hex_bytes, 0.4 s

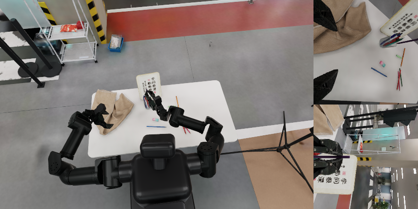R -100 1189 758, -47 17 86, 88 0 48, 6. L -364 1269 566, 50 82 28, 47 0 -88, 95. Camera 1437, -2 88 48, 100 2 0

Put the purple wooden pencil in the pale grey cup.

5A08088117FE7DB806FD2800800800800800800000
